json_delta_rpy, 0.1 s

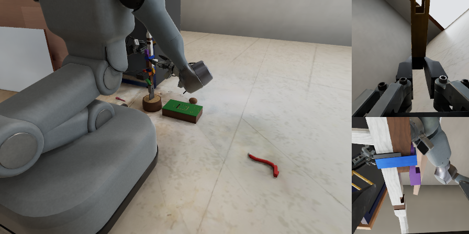R 391 -35 368, 14 96 24, -99 13 5, 101. L 565 53 398, 61 -77 19, -45 -53 -72, 14. Camera -670 -640 755, 76 33 -56, 40 -92 0

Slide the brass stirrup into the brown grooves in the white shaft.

{"left": {"position": {"x": -0.7, "y": -12.7, "z": 10.8}, "rotation": {"roll": 4.7, "pitch": -6.2, "yaw": -4.6}, "grip": 0.00}}
